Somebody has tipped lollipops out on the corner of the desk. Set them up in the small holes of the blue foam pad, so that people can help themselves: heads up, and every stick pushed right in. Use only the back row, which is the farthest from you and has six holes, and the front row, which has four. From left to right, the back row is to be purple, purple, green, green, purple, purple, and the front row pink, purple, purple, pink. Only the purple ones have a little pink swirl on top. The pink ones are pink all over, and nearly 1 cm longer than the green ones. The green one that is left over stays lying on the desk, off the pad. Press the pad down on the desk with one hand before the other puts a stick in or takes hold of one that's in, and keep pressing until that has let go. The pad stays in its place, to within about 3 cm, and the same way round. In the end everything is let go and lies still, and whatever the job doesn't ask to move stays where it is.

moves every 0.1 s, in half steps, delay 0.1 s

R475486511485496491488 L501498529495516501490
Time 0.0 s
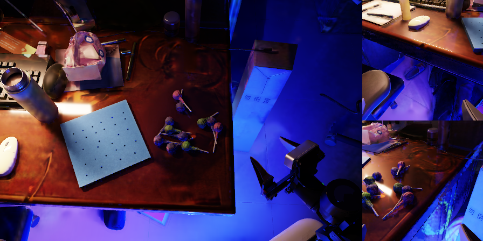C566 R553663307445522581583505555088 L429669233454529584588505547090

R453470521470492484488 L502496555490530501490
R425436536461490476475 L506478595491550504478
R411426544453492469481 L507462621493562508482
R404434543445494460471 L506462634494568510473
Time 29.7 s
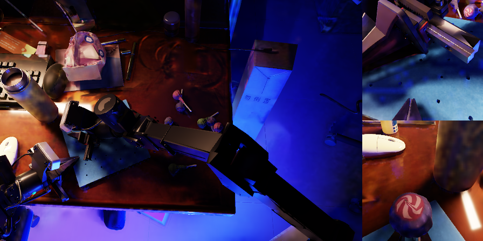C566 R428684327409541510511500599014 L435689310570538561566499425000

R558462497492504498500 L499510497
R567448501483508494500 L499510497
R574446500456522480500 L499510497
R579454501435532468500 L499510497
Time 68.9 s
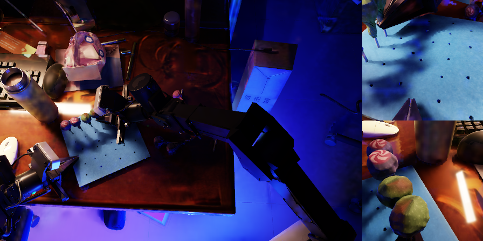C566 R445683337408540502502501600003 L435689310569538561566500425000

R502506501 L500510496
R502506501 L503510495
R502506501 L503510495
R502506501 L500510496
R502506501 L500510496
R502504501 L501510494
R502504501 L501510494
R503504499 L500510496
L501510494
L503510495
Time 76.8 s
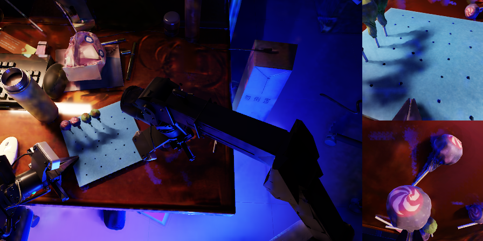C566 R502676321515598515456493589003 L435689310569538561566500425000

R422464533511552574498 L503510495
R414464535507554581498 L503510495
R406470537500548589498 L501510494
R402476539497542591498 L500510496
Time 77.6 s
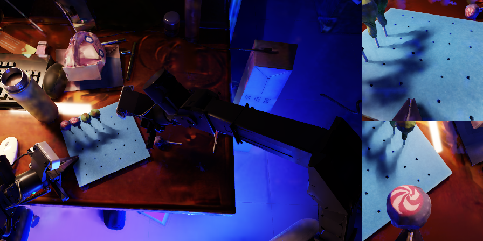C566 R474671333437572527524485596003 L435689310569538561566500425000

R400520535492498568498 L501510494
R416522527497496545498 L503510495
R435512519502498524498 L503510495
R448512513503498514498 L501510494
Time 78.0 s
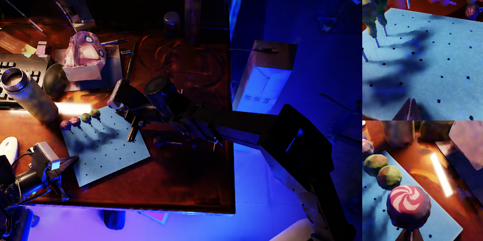C566 R459678340416547525529500596003 L435689310569538561566500425000

R471506506503498507498 L500510496
R487498506 L501510494
R492492505 L501510494
R494492506 L501510494
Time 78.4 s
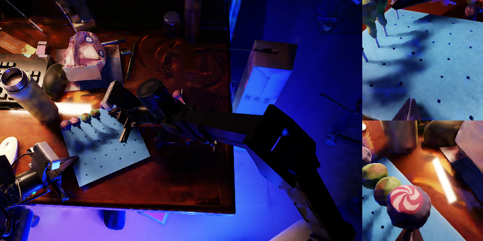C566 R454680340414545524528501596003 L435689310569538561566500425000

R494494506 L501510494
R495494504 L503510495
R496496502 L503510495
L501510494
L500510496
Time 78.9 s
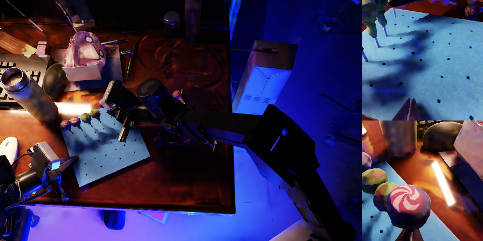C566 R453679340413543525528500596003 L435689310569538561566500425000

L500510496
L501510494
L501510494
R500508500 L501510494
R501514498 L503510495
R501518498 L503510495
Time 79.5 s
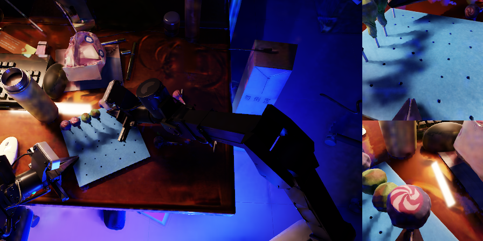C566 R453680340413543525528500596003 L435689310569538561566500425000

R501520498 L501510494
R500520500 L500510496
R500518500 L501510494
R501518498 L501510494
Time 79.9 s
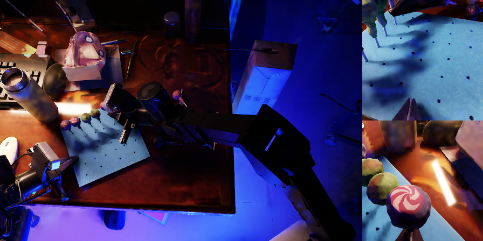C566 R453683340413543525528500596003 L435689310569538561566500425000

R501516498 L501510494
R501512498 L501510494
R501506498 L501510494
R501504498 L503510495
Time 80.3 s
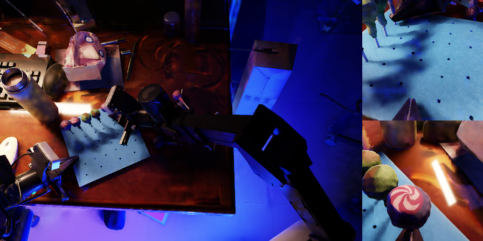C566 R453685340413543525528500596003 L435689310569538561566500425000

R501504498 L503510495
R501504498 L501510494
R501504498 L500510496
R503504499 L501510494
R503504499 L501510494
L500510496
L501510494
L503510495
L503510495
L501510494
L500510496
L500510496
L501510494
R500502500498500499514 L501510494
R500504500498500499513 L501510494
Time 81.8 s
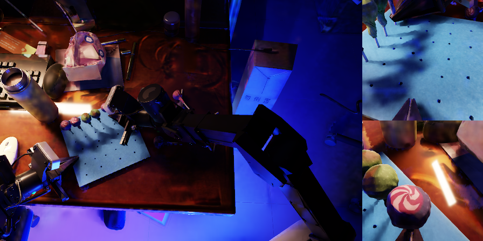C566 R453685340413543525527500596004 L435689310569538561566500425000

R500502500498500499510 L503510495
R496490502 L503510495
R495488501 L501510494
R495488501 L500510496
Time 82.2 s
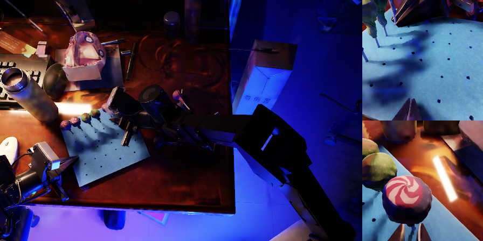C566 R454687340414545524528501596014 L435689310569538561566500425000

R511482497 L500510496
R528476491 L501510494
R548466487500500496500 L501510494
R558456486501502491500 L501510494
R567446475496506465500 L503510495
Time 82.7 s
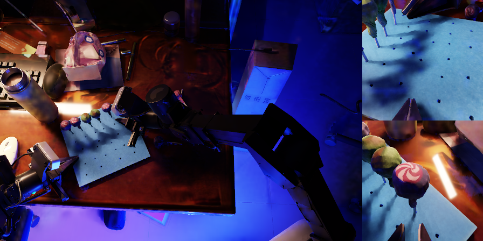C566 R460683338415546524528502596014 L435689310569538561566500425000

R573442467490508438500 L503510495
R579446461487508417500 L501510494
R587460452483504408500 L500510496
R602498447482496401500 L501510494
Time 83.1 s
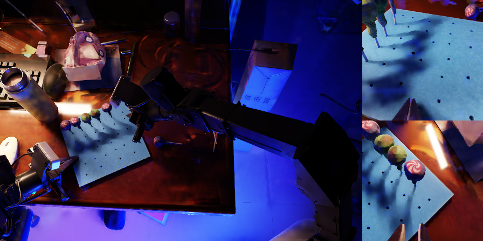C566 R471669334436573525532496595014 L435689310569538561566500425000

R609518446481488400500 L501510494
R606546447479480403500 L501510494
R604550448479476410500 L501510494
R584542457484478430500 L503510495
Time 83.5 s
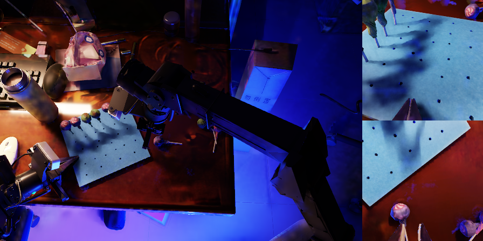C566 R485670326483598513521491597014 L435689310569538561566500425000

R566528467487482448500 L503510495
R541510482492488470500 L501510494
R524502491495494485500 L500510496
R514500497498498492500 L501510494
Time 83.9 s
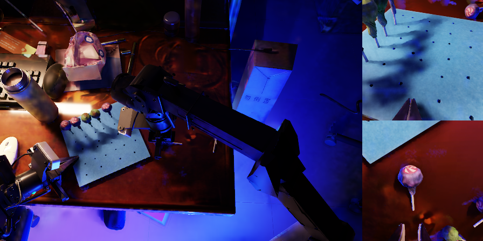C566 R493675322508600506510494599014 L435689310569538561566500425000

R509502496499498495500 L501510494
R511502497499498495500 L501510494
R511502497499498495500 L501510494
R508502498 L501510494
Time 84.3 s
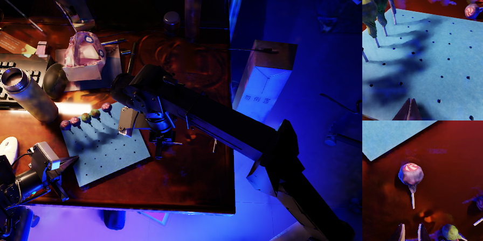C566 R494675321509599505509494599014 L435689310569538561566500425000

R505502499 L503510495
L503510495
L501510494
L500510496
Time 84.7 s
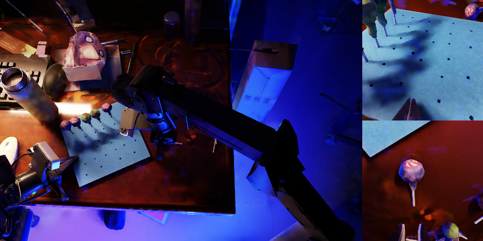C566 R495675321511599505509494599014 L435689310569538561566500425000

L501510494
R500518500498500496500 L501510494
R498534499495500492500 L501510494
R497552501493500489500 L503510495
R497558501492500486500 L503510495
R499550502491500488500 L501510494
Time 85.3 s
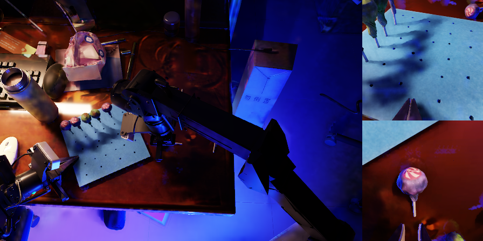C566 R494682321516599502508497600014 L435689310569538561566500425000

R501542498493500489500 L500510496
R501526498495500492500 L501510494
R500516500 L501510494
R500506500500500500485 L501510494
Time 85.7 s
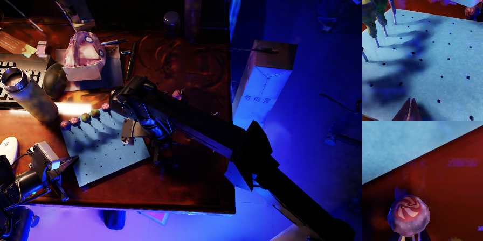C566 R494690321522598498508500600014 L435689310569538561566500425000

R500500500502500501485 L501510494
R498486499502500504495 L503510495
R497472501505500508500 L503510495
R492450502507500511500 L501510494
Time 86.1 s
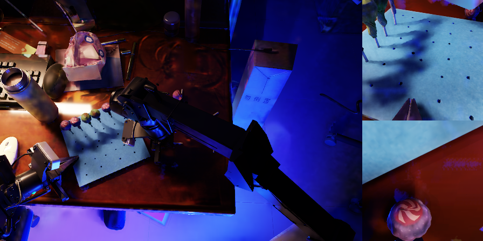C566 R495690321522597499508500600003 L435689310569538561566500425000

R486432503510500515500 L500510496
R487438502509500512498 L501510494
R491450499508500510498 L501510494
R496470500504502505498 L501510494
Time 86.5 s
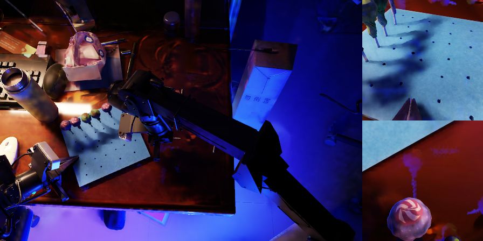C566 R493681322516599503507496600003 L435689310569538561566500425000

R497482501 L501510494
R500490500 L503510495
L503512495
L501510494
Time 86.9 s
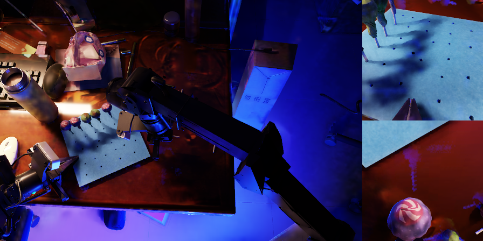C566 R493679322515599504508495600002 L435689310569538561566500425000

L500510496
L501510494
L501510494
L501510494
R489488507504504516498 L501510494
R477478514508510530498 L501510494
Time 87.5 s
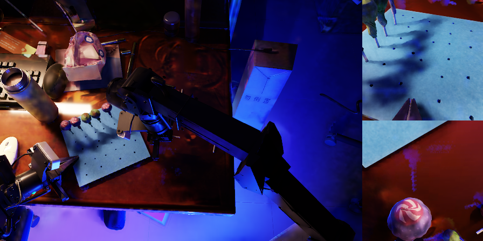C566 R493678321515599504508495600003 L435689310569538561566500425000

R454460531514518558498 L501510494
R443452541517522573498 L503510495
R429452548518520587498 L503510495
R420454552518516595498 L500510496
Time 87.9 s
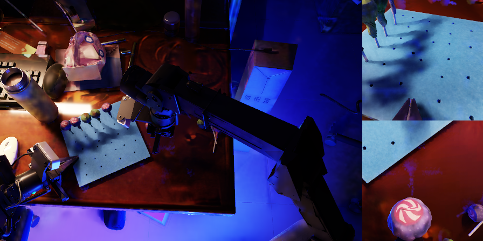C566 R489672326484598512521492597003 L435689310569538561566500425000

R416470555516506598498 L501510494
R414478554517500601498 L501510494
R411496556519490597498 L501510494
R407502554521486597498 L501510494
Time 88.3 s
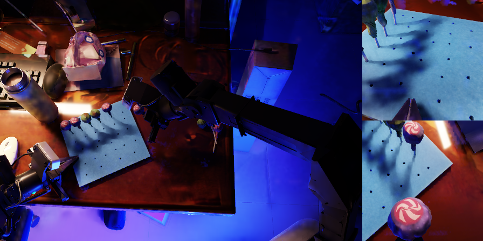C566 R478671334435573521530499595003 L435689310569538561566500425000

R412512543520486572498 L501510494
R424520529514490546498 L503512495
R439512520509494524498 L503510495
R451510512506496513498 L501510494
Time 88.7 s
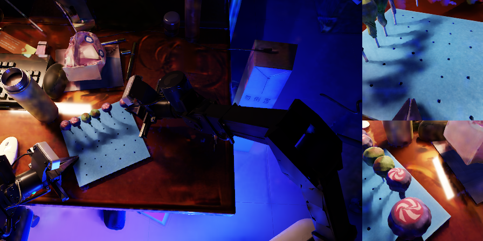C566 R465677342413543522525502597003 L435689310569538561566500425000

R471502506503496507498 L501510494
R486498503504498505498 L501510494
R492494502 L501510494
R493496500 L501510494
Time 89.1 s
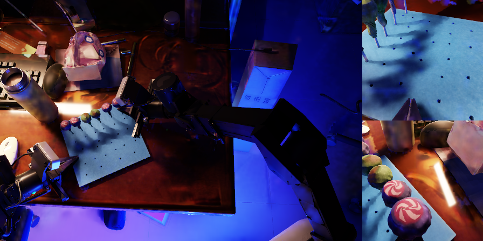C566 R460679342411541521524502597003 L435689310569538561566500425000

R495496501 L501510494
R495496504 L503510495
R496498502 L503510495
L501510494
R498496499 L500510496
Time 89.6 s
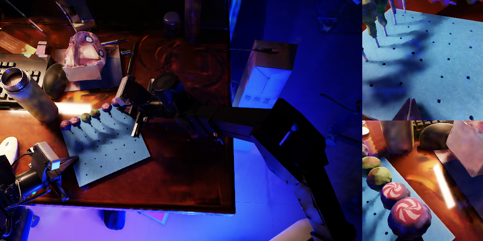C566 R460678343411540521524501597003 L435689310569538561566500425000

L501510494
L501510494
L501510494
R500500507500504500498 L503510495
R503500514500510500498 L501510494
R503508514500510500498 L500510496
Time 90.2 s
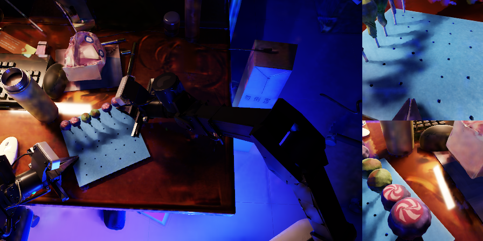C566 R460678343411539522524500597003 L435689310569538561566500425000

R504516509498508499498 L501510494
R503522502 L503510495
R503524502 L503510495
R503524502 L501510494
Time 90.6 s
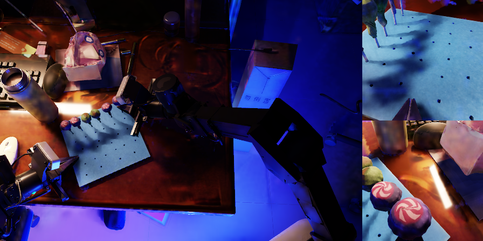C566 R460680344411539525527501596003 L435689310569538561566500425000

R504524500 L500510496
R504516500 L501510494
R504512500 L501510494
R503508502 L501510494
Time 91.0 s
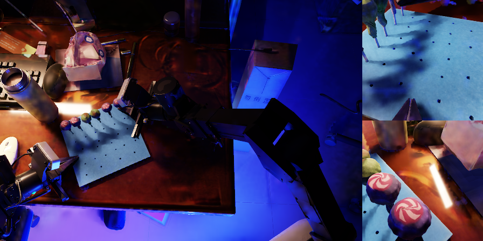C566 R460682344411538525527501596003 L435689310569538561566500425000

R503508502 L501510494
R503508502 L501510494
R503508499 L501510494
R503508499 L503510495
R503506499 L503510495
R503506499 L501510494
R503506499 L500510496
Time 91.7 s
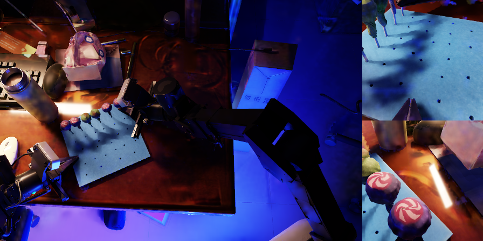C566 R460682344411538525528501596003 L435689310569538561566500425000

R503504499 L501510494
R501504498 L501510494
R501504498 L501510494
L501510494
L503510495
L503510495
L501510494
R500504500 L500510496
R500506500 L501510494
R500506500 L501510494
R500506500 L501510494
R500506500500498500514 L501510494
R500506500500498500513 L501510494
R500502500500500500510 L503510495
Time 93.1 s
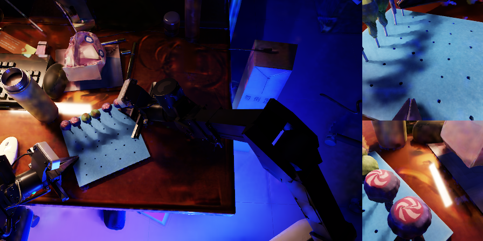C566 R461684344412540525528501596009 L435689310569538561566500425000

R496484502 L503510495
R495480504504498505500 L501510494
R496482502504498505500 L501510494
R514478497 L501510494
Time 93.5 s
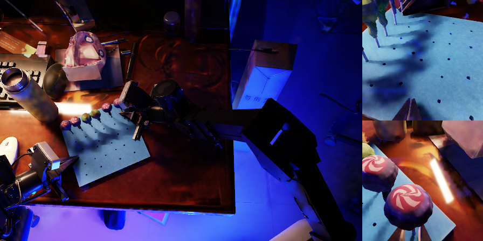C566 R461686344412541525528502596014 L435689310569538561566500425000

R530474492 L501510494
R550466490498502496500 L501510494
R562462490492506490500 L503510495
R573450495476516469500 L503510495
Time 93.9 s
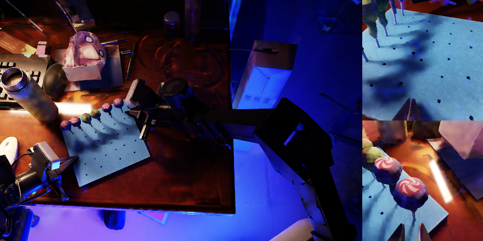C566 R467680343412541525529502596014 L435689310569538561566500425000

R581444502462526451500 L501510494
R590450502449534437500 L500510496
R599464501442538430500 L501510494
R610500496438542425500 L501510494
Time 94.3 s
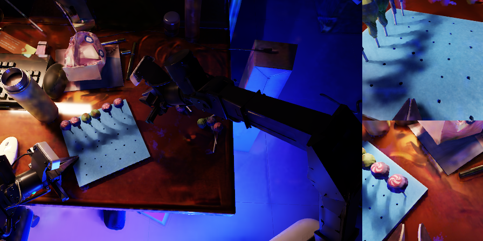C566 R479665345430567527545511589014 L435689310569538561566500425000

R615522492438546425500 L501510494
R615552487440546429500 L501510494
R612558488444544434500 L501510494
R591548489457536447500 L503510495
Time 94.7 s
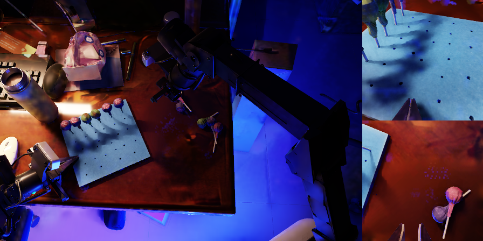C566 R496666347469594512572515568014 L435689310569538561566500425000

R571538487467526457500 L503510495
R543520486480514474500 L501510494
R524512487489506487500 L501510494
R512506491494502494500 L501510494
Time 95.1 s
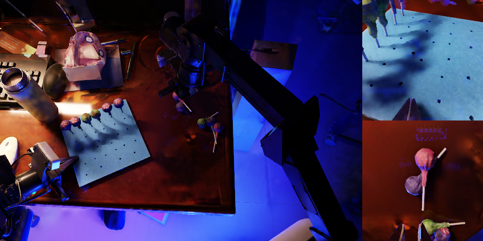C566 R506671346489599499583509555014 L435689310569538561566500425000

R509504493496502495500 L501510494
R508504495 L501510494
R509506493496502495500 L501510494
R508506495 L501510494
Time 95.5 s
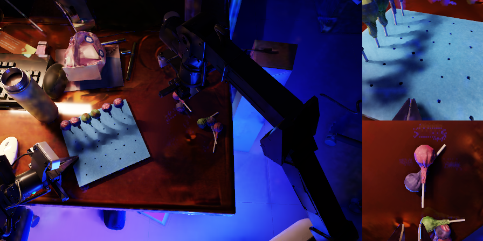C566 R506671346490600498583509555014 L435689310569538561566500425000

R507504497 L503510495
L503510495
L501510494
L501510494
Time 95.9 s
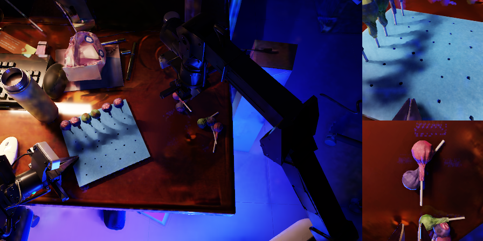C566 R507672345492600497584508554014 L435689310569538561566500425000

L501510494
R500518500499498497500 L501510494
R501536503499498495500 L501510494
R499552506497498493500 L503510495
R499560506499498495500 L503510495
R498554503 L501510494
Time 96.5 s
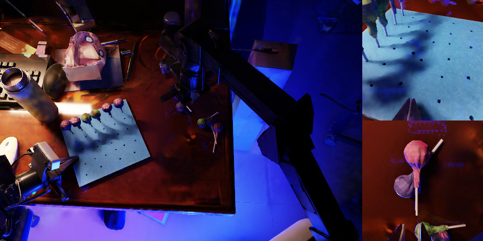C566 R508679346496600495584506554014 L435689310569538561566500425000

R495544504 L500510496
R491526507 L501510494
R492512505 L501510494
R494502506502498504485 L501510494
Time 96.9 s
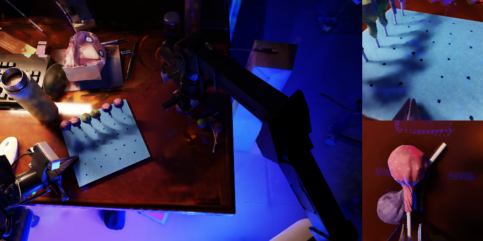C566 R508688346497600494584505554014 L435689310569538561566500425000

R496496502502498501485 L501510494
R495480501502498501495 L503510495
R496466500 L503510495
R497460493502498501500 L501510494
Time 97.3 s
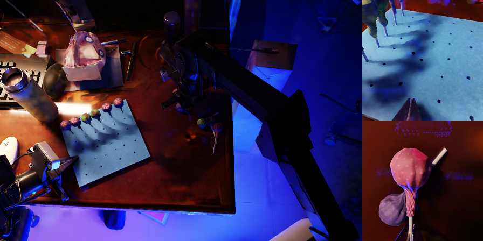C566 R508686346497600495584505554003 L435689310569538561566500425000

R498458487 L500510496
R492464455510492503498 L501510494
R485464428519488507498 L501510494
R470490410527484514498 L501510494
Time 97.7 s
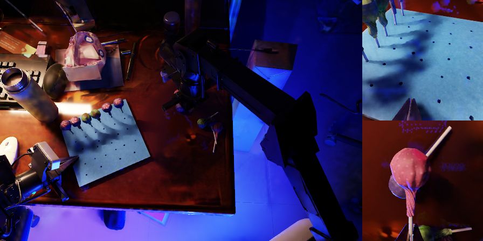C566 R509681340498600496583504556003 L435689310569538561566500425000

R466518409527484516498 L501510494
R473536432524488514498 L501510494
R476536455521492512498 L501510494
R481528484514496511498 L503510495
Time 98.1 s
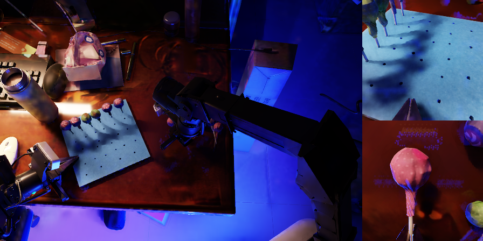C566 R505686322492599508576501565003 L435689310569538561566500425000

R486520501509498508498 L503510495
R489506507506500506514 L501510494
R493498508504500505513 L501510494
R495496504503500502509 L501510494
